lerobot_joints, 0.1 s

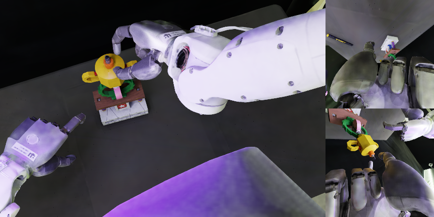R joints 139 -20 -57 110 -14 -40 -14, 506 -4 285, 26 66 -70, -94 35 -1, 31, tips -31 -76 201, -26 -112 198, -14 -76 99, 6 -79 90, 22 -88 79. L joints 122 -55 -63 109 -106 -22 -7, 437 153 146, 27 -22 -94, 77 -54 35, 72, tips -55 57 199, -52 141 199, -18 73 100, 1 74 93, 22 80 85. Camera 187 29 789, 35 -14 -93, -37 -93 0
{"right_j1.pos": 138.5, "right_j2.pos": -20.4, "right_j3.pos": -56.9, "right_j4.pos": 109.8, "right_j5.pos": -14.2, "right_j6.pos": -39.6, "right_j7.pos": -14.3, "right_grip.pos": 33, "right_thumb_x.pos": -30.9, "right_thumb_y.pos": -75.7, "right_thumb_z.pos": 200.6, "right_index_x.pos": -25.6, "right_index_y.pos": -112.1, "right_index_z.pos": 197.5, "right_middle_x.pos": -13.6, "right_middle_y.pos": -76.4, "right_middle_z.pos": 99.5, "right_ring_x.pos": 5.9, "right_ring_y.pos": -79.0, "right_ring_z.pos": 90.2, "right_little_x.pos": 22.2, "right_little_y.pos": -87.8, "right_little_z.pos": 79.2, "left_j1.pos": 122.3, "left_j2.pos": -54.6, "left_j3.pos": -62.8, "left_j4.pos": 109.4, "left_j5.pos": -105.9, "left_j6.pos": -22.2, "left_j7.pos": -6.6, "left_grip.pos": 75, "left_thumb_x.pos": -54.5, "left_thumb_y.pos": 56.7, "left_thumb_z.pos": 198.5, "left_index_x.pos": -51.8, "left_index_y.pos": 140.8, "left_index_z.pos": 199.4, "left_middle_x.pos": -18.3, "left_middle_y.pos": 73.3, "left_middle_z.pos": 99.9, "left_ring_x.pos": 1.0, "left_ring_y.pos": 74.2, "left_ring_z.pos": 93.0, "left_little_x.pos": 21.6, "left_little_y.pos": 80.3, "left_little_z.pos": 85.3}

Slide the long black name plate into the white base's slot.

{"right_j1.pos": 147.0, "right_j2.pos": -23.9, "right_j3.pos": -57.1, "right_j4.pos": 117.9, "right_j5.pos": -13.5, "right_j6.pos": -38.9, "right_j7.pos": -17.0, "right_grip.pos": 35, "right_thumb_x.pos": -30.8, "right_thumb_y.pos": -76.0, "right_thumb_z.pos": 200.5, "right_index_x.pos": -25.5, "right_index_y.pos": -111.8, "right_index_z.pos": 197.4, "right_middle_x.pos": -13.6, "right_middle_y.pos": -76.4, "right_middle_z.pos": 99.5, "right_ring_x.pos": 5.9, "right_ring_y.pos": -79.0, "right_ring_z.pos": 90.2, "right_little_x.pos": 22.2, "right_little_y.pos": -87.8, "right_little_z.pos": 79.2, "left_j1.pos": 122.3, "left_j2.pos": -54.6, "left_j3.pos": -62.8, "left_j4.pos": 109.4, "left_j5.pos": -105.9, "left_j6.pos": -22.2, "left_j7.pos": -6.6, "left_grip.pos": 77, "left_thumb_x.pos": -54.5, "left_thumb_y.pos": 56.9, "left_thumb_z.pos": 198.5, "left_index_x.pos": -51.6, "left_index_y.pos": 140.3, "left_index_z.pos": 199.5, "left_middle_x.pos": -18.3, "left_middle_y.pos": 73.3, "left_middle_z.pos": 99.9, "left_ring_x.pos": 1.1, "left_ring_y.pos": 74.1, "left_ring_z.pos": 93.1, "left_little_x.pos": 21.6, "left_little_y.pos": 80.3, "left_little_z.pos": 85.3}
